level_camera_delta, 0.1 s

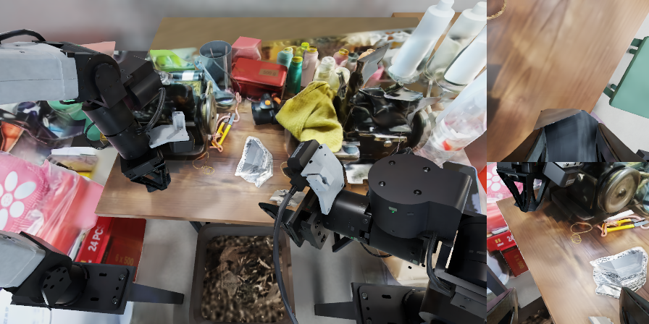R 43 356 161, -74 43 52, 57 -1 82, 71. L -189 442 231, 20 96 -21, 42 -28 -86, 35. Camera 515, -3 86 52, 100 4 0

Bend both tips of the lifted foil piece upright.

R502519494495498495501 L462513503520522505496
